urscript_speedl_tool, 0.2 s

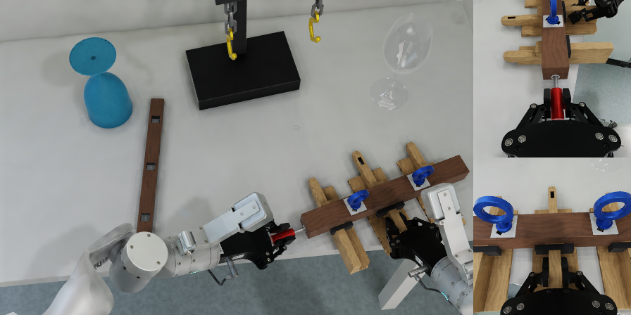R 262 1012 391, -32 56 76, 92 1 38, 14. L 75 998 367, 83 45 33, 37 0 -93, 15. Camera 1040, 0 89 45, 100 0 0

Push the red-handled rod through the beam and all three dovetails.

speedl(in_tool([0.000, 0.000, 0.000, 0.00, 0.00, 0.00]), a=5) # right
rq_move(255) # right
speedl(in_tool([0.012, 0.000, 0.022, 0.00, 0.00, 0.00]), a=5) # left
rq_move(255) # left
